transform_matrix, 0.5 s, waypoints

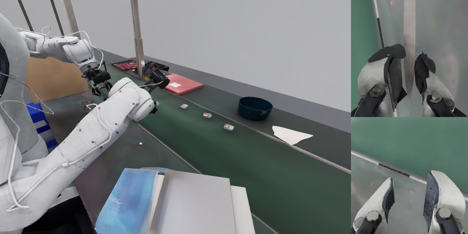R 438 -173 174, 63 62 -48, 33 -76 -55, 30. L 347 31 143, 14 -51 -85, -96 13 -24, 9. Camera 107 -687 484, 58 62 -53, 73 -68 1
right matrix: 0.707 0.330 0.625 0.438 -0.189 -0.764 0.617 -0.173 0.682 -0.554 -0.478 0.174; gripper: 0.030
left matrix: -0.232 -0.962 0.145 0.347 -0.850 0.128 -0.511 0.031 0.473 -0.242 -0.847 0.143; gripper: 0.009

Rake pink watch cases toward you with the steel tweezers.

right matrix: 0.789 0.359 0.498 0.429 -0.293 -0.493 0.819 -0.129 0.540 -0.792 -0.285 0.196
left matrix: -0.164 -0.953 0.255 0.393 -0.834 -0.004 -0.552 0.016 0.527 -0.303 -0.794 0.177; gripper: 0.000
